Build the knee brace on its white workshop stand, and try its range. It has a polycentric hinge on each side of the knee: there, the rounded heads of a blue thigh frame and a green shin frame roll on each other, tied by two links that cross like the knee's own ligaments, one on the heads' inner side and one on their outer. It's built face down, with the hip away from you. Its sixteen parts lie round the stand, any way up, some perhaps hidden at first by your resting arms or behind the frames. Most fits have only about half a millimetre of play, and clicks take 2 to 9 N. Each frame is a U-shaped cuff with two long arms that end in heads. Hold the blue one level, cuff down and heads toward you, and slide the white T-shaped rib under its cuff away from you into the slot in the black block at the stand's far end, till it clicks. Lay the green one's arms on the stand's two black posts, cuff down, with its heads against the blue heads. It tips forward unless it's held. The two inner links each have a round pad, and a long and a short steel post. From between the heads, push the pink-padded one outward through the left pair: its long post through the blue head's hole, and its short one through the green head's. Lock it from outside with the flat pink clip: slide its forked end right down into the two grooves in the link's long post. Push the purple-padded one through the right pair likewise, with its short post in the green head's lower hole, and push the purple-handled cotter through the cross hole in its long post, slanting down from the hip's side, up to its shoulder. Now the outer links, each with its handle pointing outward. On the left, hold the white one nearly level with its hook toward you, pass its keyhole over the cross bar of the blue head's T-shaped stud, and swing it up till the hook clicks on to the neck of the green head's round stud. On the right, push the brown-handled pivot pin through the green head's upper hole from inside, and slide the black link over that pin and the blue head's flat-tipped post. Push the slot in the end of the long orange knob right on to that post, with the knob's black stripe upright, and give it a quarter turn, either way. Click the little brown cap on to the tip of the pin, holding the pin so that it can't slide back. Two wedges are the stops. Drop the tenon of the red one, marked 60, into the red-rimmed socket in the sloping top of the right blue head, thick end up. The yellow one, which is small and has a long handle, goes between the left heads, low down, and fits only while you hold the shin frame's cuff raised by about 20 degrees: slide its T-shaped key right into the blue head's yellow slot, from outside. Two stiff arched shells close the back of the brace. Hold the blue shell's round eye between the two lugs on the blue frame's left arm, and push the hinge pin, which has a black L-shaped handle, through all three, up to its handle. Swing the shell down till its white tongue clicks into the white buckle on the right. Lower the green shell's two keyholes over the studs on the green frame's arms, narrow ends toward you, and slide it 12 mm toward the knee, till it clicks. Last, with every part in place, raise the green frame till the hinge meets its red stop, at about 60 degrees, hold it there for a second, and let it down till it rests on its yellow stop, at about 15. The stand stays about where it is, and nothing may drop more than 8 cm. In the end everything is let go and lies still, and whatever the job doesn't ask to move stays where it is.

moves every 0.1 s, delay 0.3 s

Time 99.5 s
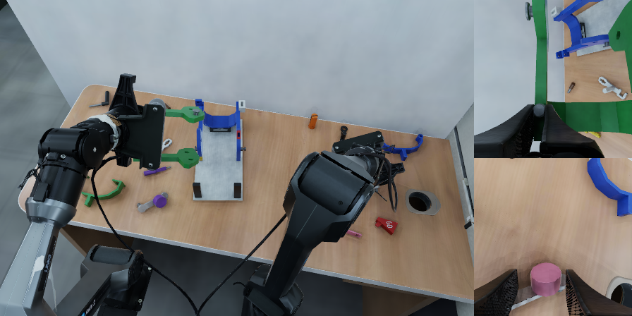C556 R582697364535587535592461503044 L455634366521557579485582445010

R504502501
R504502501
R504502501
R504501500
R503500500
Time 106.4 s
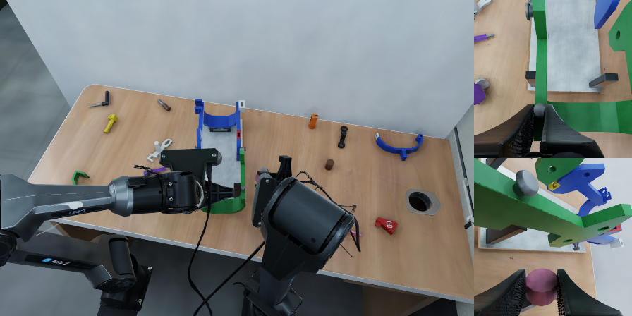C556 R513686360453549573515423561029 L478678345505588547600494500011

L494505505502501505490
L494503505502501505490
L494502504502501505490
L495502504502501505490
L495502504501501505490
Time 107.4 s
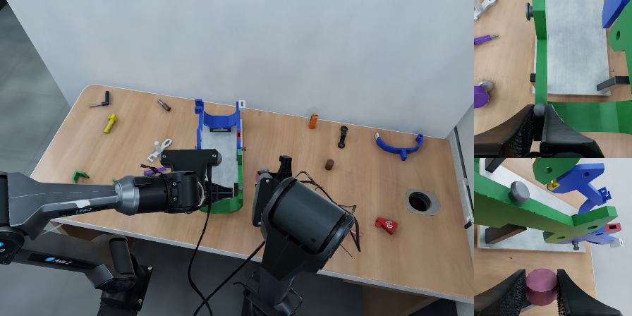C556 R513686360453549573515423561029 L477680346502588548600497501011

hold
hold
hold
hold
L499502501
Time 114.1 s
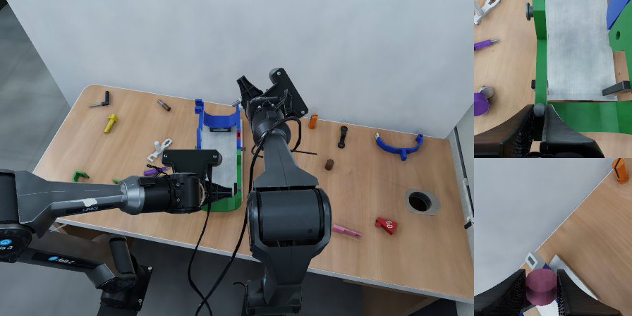C556 R511663395500571570551560439029 L476682348500587549600500500011

R473492493494505514490
R472491492494505514490
R472491491494504514490
R471491491494504514490
R472491490493504514490
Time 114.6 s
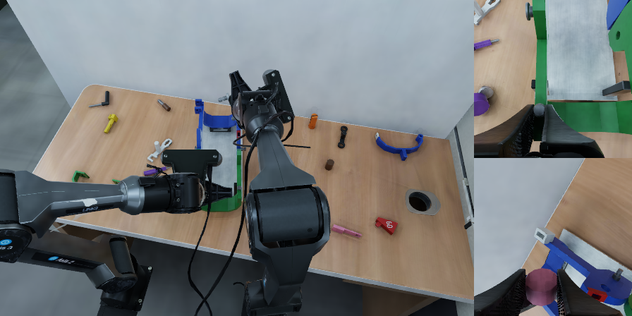C556 R502662393491575565533564431029 L476682348500587549600500500011

R471491489492504514490
R479504485487504511490
R486517481483504508490
R493529476479504505490
R496536474476504503490
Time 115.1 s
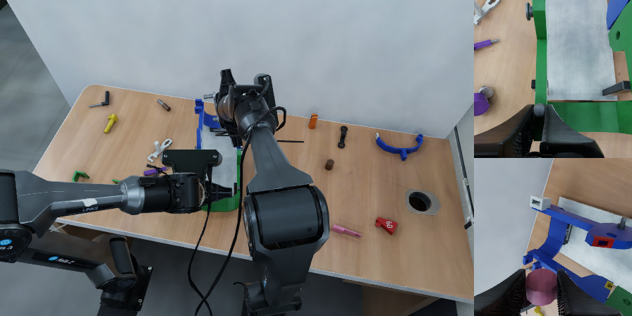C556 R492660389481578559515562423029 L476682348500587549600500500011

R497527480482502501490
R499525480483502501490
R499522481484502501490
R500522480484503501490
R500517484487502500490
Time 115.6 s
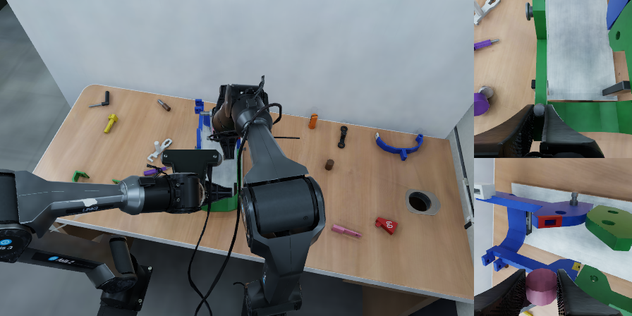C556 R489670382478589540506543410029 L476682348500587549600500500011

R501515486489502500490
R501514487490501500490
R501514487490501500490
R501514488491501499490
R501511490492501499490
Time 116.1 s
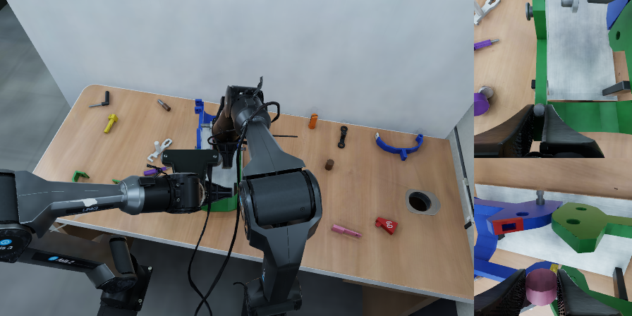C556 R489676377478593528503530405029 L476682348500587549600500500011

R501511493494501499490
R502512494495500499490
R502512496496499499490
R502510497497499499490
R502507499
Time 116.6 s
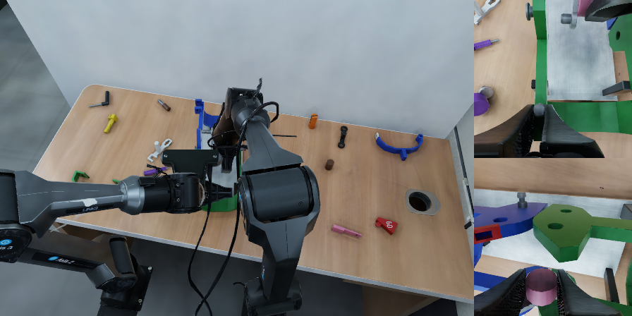C556 R489679374478595522501523403029 L476682348500587549600500500011

R501504499
R501503499
R500503498
R500503498
R501503498
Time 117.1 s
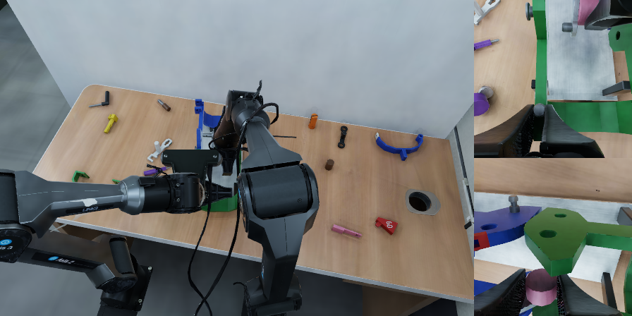C556 R490681374479595521501521402029 L476682348500587549600500500011

R501502499
hold
hold
hold
hold
R500503500
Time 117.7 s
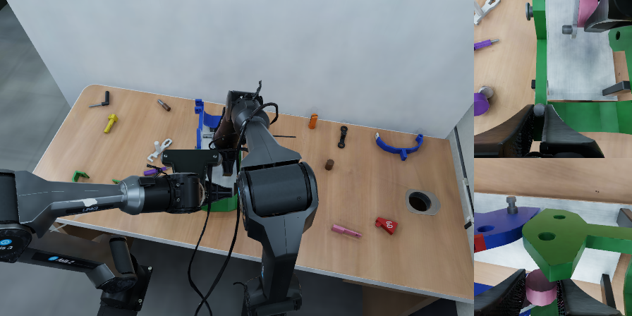C556 R490682374479596520502521402029 L476682348500587549600500500011

R499506501
R499509501
R499508501
R498508503
R497507504501500499490
R497508504
R497506503
R497503502
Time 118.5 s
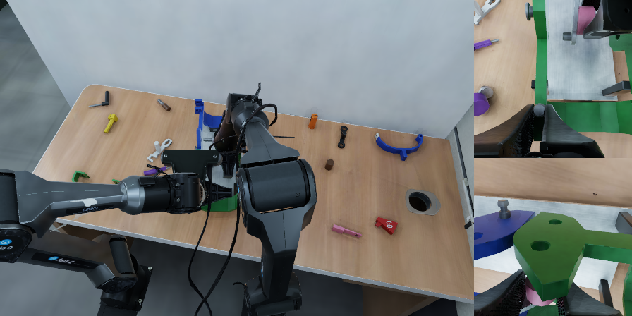C556 R490685374479596518502519402029 L476682348500587549600500500011

R497501501
R497501501
R498501501
R498501501
R499501501
hold
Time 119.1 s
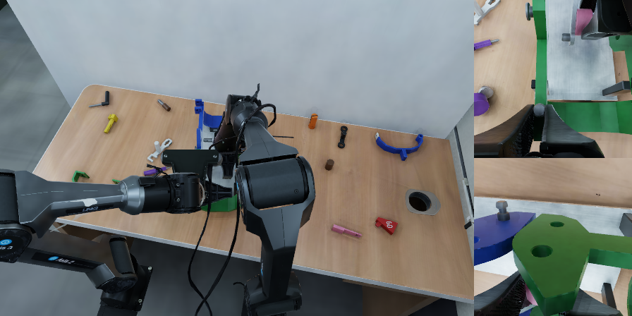C556 R490686374480596518502519402029 L476682348500587549600500500011

hold
hold
R499500500
R498500501501500499490
R497500501
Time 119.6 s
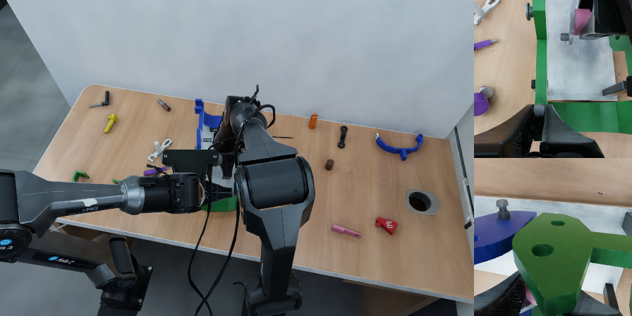C556 R489687374480596519502520402029 L476682348500587549600500500011

R496500501
R496500500
R497500500500501499490
R498500501
hold
hold
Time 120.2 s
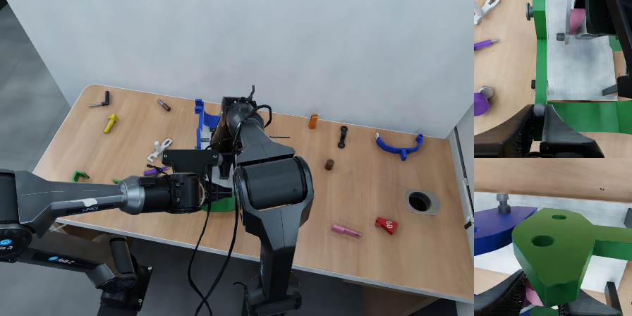C556 R488687375481596520502521402029 L476682348500587549600500500011

hold
hold
hold
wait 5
R497499499499499499490
R495499499498499499490
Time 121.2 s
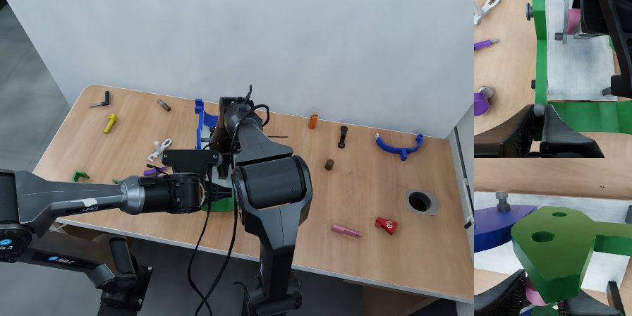C556 R488687375482596520501521402029 L476682348500587549600500500011

R494499499
R496500499
hold
hold
hold
hold
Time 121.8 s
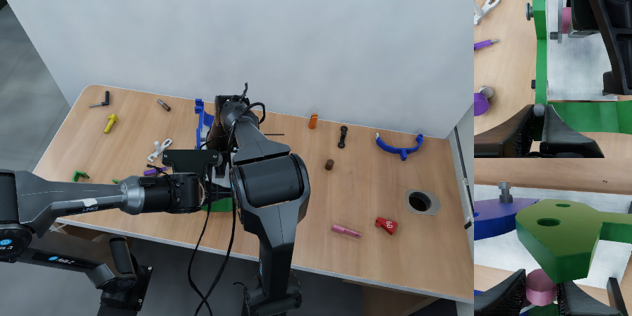C556 R486687375482597519503520402029 L476682348500587549600500500011

R499500500
R497500500499501501490
R496500500499501502490
R496500500500502503490
R496500500500502503490
R497501499
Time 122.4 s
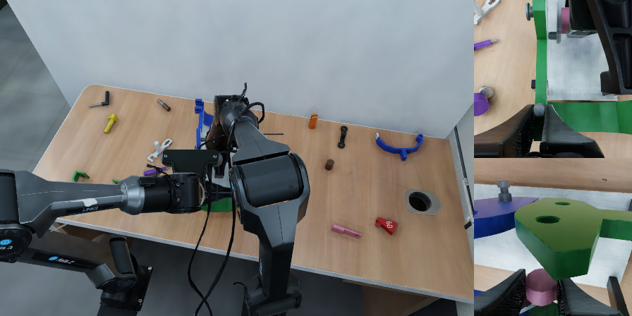C556 R486687375482597519502519402029 L476682348500587549600500500011

R497501499
R497501499
R497501499
R497501499
R498501499
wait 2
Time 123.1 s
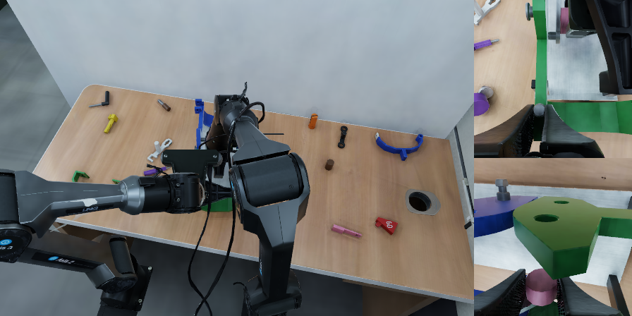C556 R485687375481597518501519402029 L476682348500587549600500500011

hold
hold
hold
hold
R499500501
R499500500499499500490
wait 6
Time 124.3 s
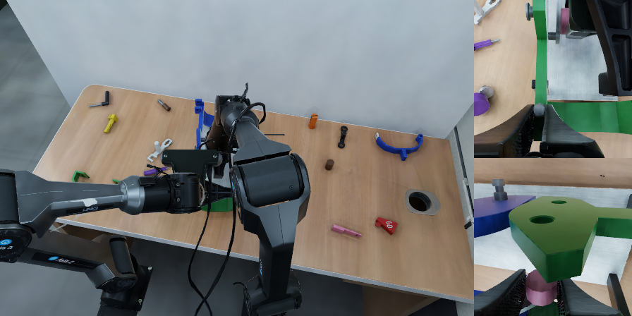C556 R485687375481596518500519402029 L476682348500587549600500500011

hold
hold
hold
R499500500
R498500500501500500490
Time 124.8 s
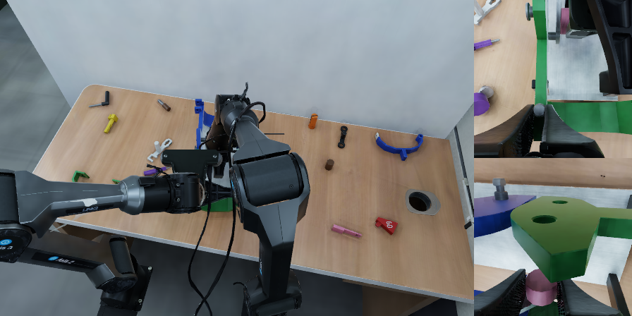C556 R485687375481597518501518402029 L476682348500587549600500500011

R499500500499500500490
R500499500497501500490
R499499500498500500490
R499500500500500500490
R502500500
R506500500
R506500500
R506500500
R506500500
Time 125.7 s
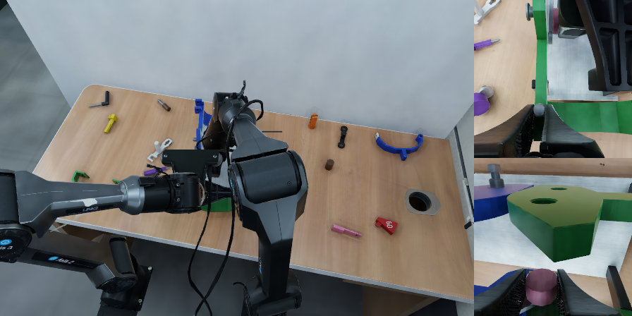C556 R483687375479596515500516401029 L476682348500587549600500500011

R506500500
R505500500
R505500500
R505500500
R504500500
R503500500
R502500499
hold
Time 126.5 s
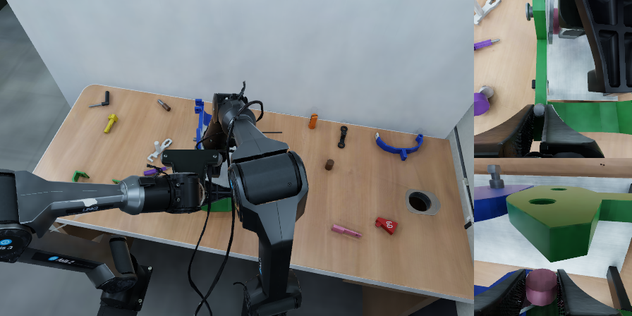C556 R483687375479596516500517401029 L476682348500587549600500500011

hold
hold
hold
R497501500
R494501500
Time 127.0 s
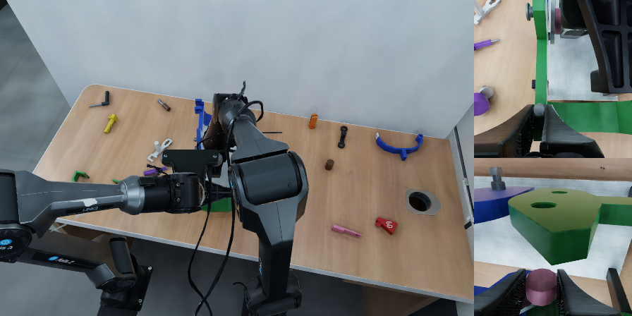C556 R484687375480597517500517401029 L476682348500587549600500500011

R492501500
R493501500
R494501500
R494501500
R494501500
R494501500
R495501500
R496501500
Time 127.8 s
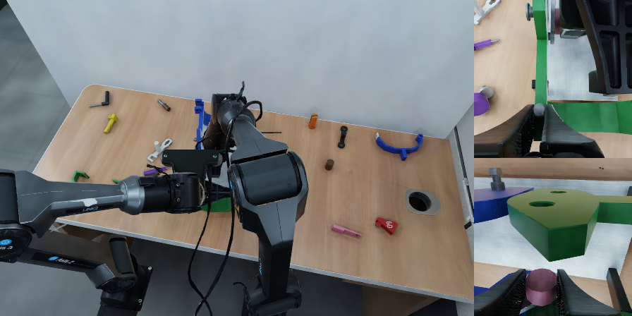C556 R484687375481597517500517401029 L476682348500587549600500500011

R497501500
R497501500
R498501500
R498501500
R498500500
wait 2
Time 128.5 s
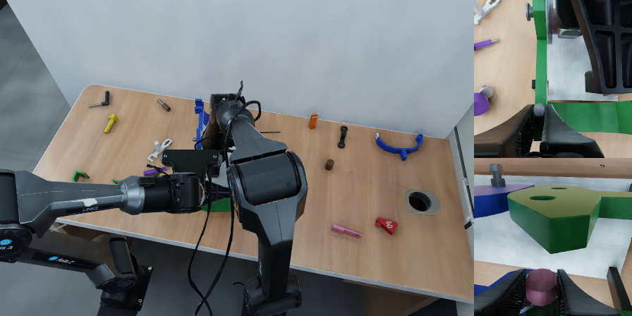C556 R483687375481597517500517401029 L476682348500587549600500500011

hold
L500500500500500500514
L500500500500500500513
L500500500500500500510
hold
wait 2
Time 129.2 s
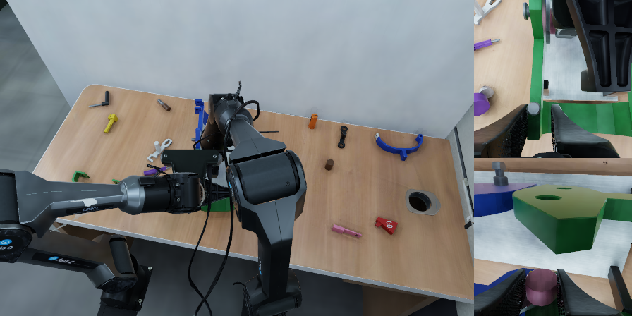C556 R482687375481597517501517402029 L476682348500587549600500501022

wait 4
R501500500500500501514
R501500500500500501508
R501500500500500500506
R503500501
R504500501
R504500502
R503500501
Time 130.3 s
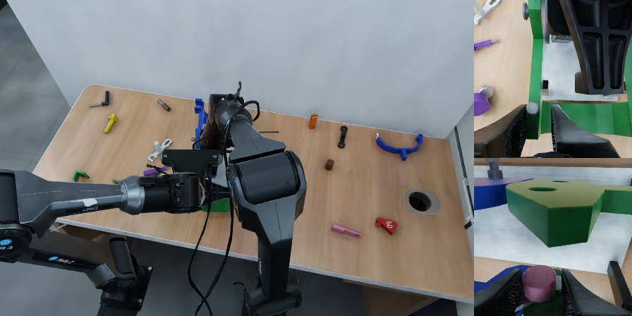C556 R481687375478596516500517401037 L476682348500587549600500501022

R502499501
hold
hold
hold
hold
hold
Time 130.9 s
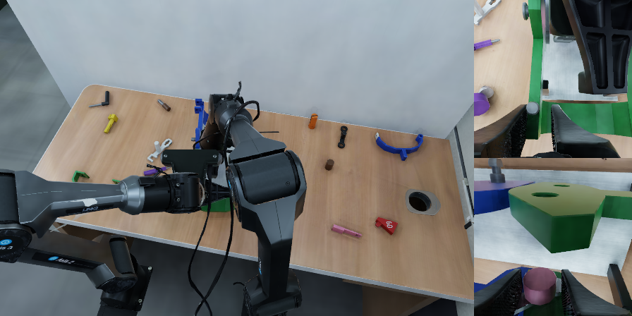C556 R482687375480597516501517401037 L476682348500587549600500501022

R501495500
R503492500
R503488499
R504485499
R505483500 L501497498
R507482501502501500500 L501493495
R509482505504500500500 L500490494
R511482509505499500500 L500487493
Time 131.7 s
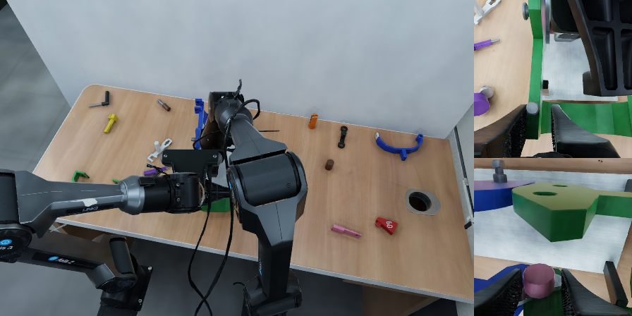C556 R482685374480597515502516401037 L476682348500587549600500501022

R512481513506498499500 L500485491
R513481514507497499500 L500485490500501499500
R514480514507497499500 L503486492499503500500
R514480513507497499500 L506487495497504501500
R518475516509496498500 L509488496497505501500
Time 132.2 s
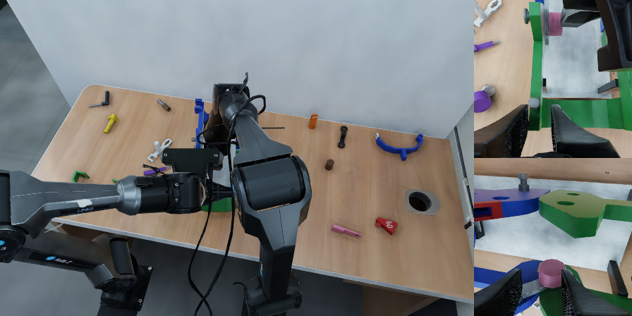C556 R485679377480596519503520402037 L477678346501587550600499500022

R522470519511495497500 L510489496497506501500
R526465521513494495500 L508492496497505502500
R528463520513494495500 L506494497497505503500
R529462520513494494500 L505495497497505503500
R522471514509496496500 L503497497497503502500
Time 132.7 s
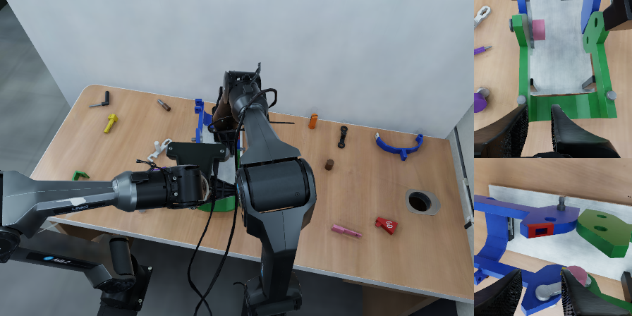C556 R491672383481594528509530405037 L481673345505587548600498493022

R522471511509496495500 L503497497497502502500
R525469511510496494500 L503497497497502502500
R529463513512495493500 L504496497497503502500
R523470510510496494500 L502498498498503502500
R524470508509496494500 L506495497497505502500
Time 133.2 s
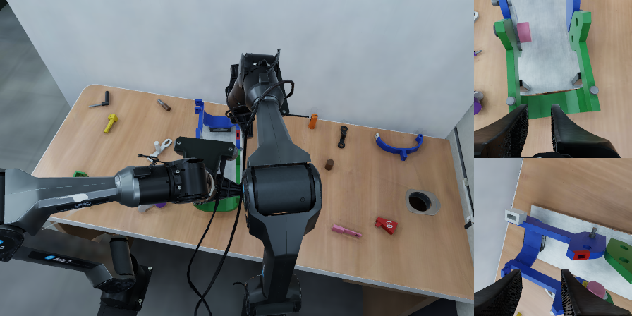C556 R500661389484591539518541411037 L484670345508589546599499486022

R526468506510496493500 L510492497497507502500
R531462507511496491500 L514488496496509502500
R524469505509497493500 L510492496497506502500
R524468504509497492500 L512490496497508502500
R526467503509497491500 L515488495496510502500
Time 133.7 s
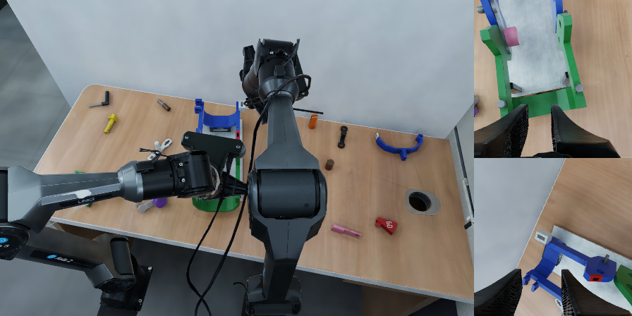C556 R509650394489586549527550418037 L488668344511590543598499478022

R531461503511497490500 L519484494496514501500
R525468501509498492500 L514489494496511501500
R525468499508498491500 L513490495496511501500
R526466497508497490500 L514490494496511501500
R531461497509497488500 L518488494496513501500
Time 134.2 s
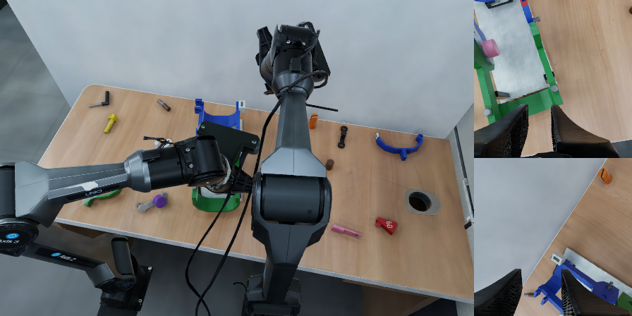C556 R520637396496580559536556426037 L496661343517591538592499462022

R524468497508498491500 L513491494497510501500
R524468495508498490500 L512499494497511502500
R526466493508498489500 L512504493496512503500
R530460491509498487500 L515507493496514503500
R523467493507499490500 L512505494497510502500
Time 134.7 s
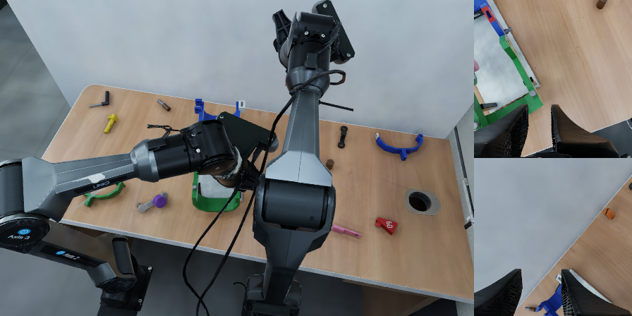C556 R528627396503576565545558432037 L502657342522592533586498449022

R523467491507499489500 L514505495497511501500
R524465489507499488500 L517506495497512500500
R529461486508499485500 L521507494496515500500
R522467488507500488500 L516505495497511500500
R521467486506500488500 L516505495497511499500
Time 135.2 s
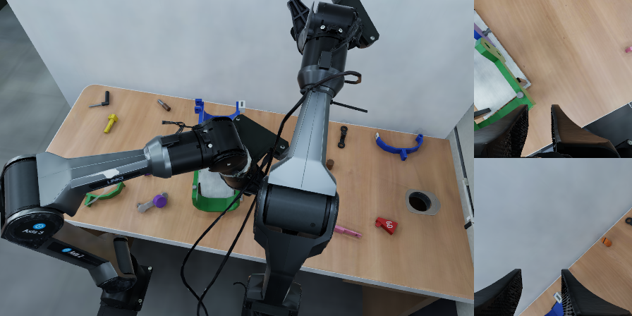C556 R537617394510569571554556437037 L506660340522594526577500436022

R522465484506500487500 L518505495497512499500
R526460481506500485500 L521507495497514499500
R520467484505500488500 L517505495498511498500
R520468482505501487500 L517505495498511498500
R521468479504501486500 L519505496498512498500
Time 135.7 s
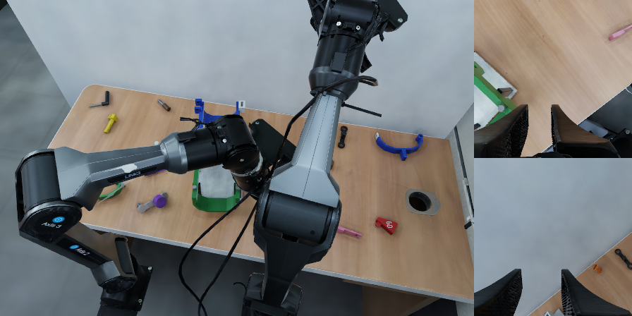C556 R546605390520562576563551442037 L512663338524595519565499424022

R525464475504501483500 L521507495497515498500
R524482471500501484500 L523508495497516497500
R521502469495501486500 L523508495498516497500
R519519469491501488500 L524507495498516496500
R518526471490501489500 L524507495498516496500
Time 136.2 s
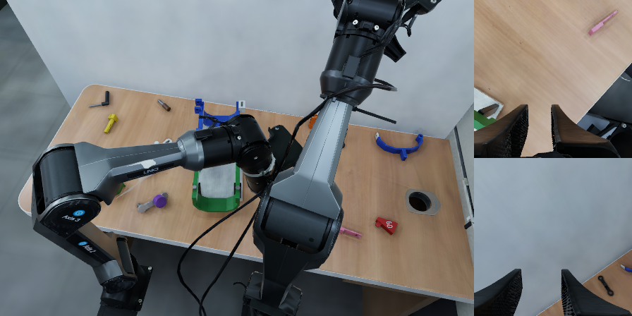C556 R555594383531554578571542443037 L518666336526596512550497413022

R516527472491500490500 L524507496498515496500
R515526471491500491500 L523507496498515495500
R511516480495500493500 L517504497499511496500
R509517480495500493500 L518504498499511496500
R508520477494499493500 L520505498499512495500
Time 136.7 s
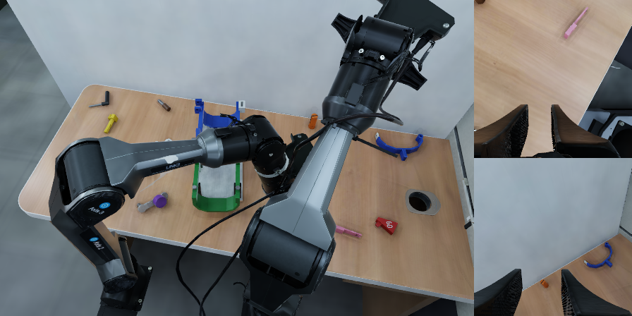C556 R561604371538561569575523438037 L526670335530595503529494404022

R509526473492499492500 L522507498499513494500
R508517480495499493500 L517505498499510495500
R507518480495499494500 L518505498499510495500
R506521477495499494500 L520506499500511494500
R505527473493499494500 L523507499500513494500
